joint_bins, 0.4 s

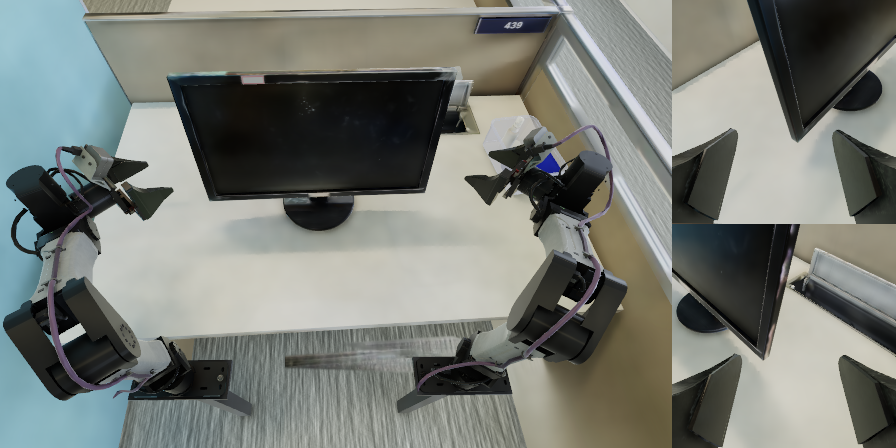R joints -30 86 56 19 -75 -16, 395 -358 253, 71 70 -5, 70 -71 10, 87. L joints 34 78 50 18 77 15, 359 356 260, 73 -69 -4, -69 -72 -9, 86. Camera -134 -8 870, 52 -3 -85, -2 -100 2

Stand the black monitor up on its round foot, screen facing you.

127 128 129 124 127 126 255 128 128 127 130 128 127 255
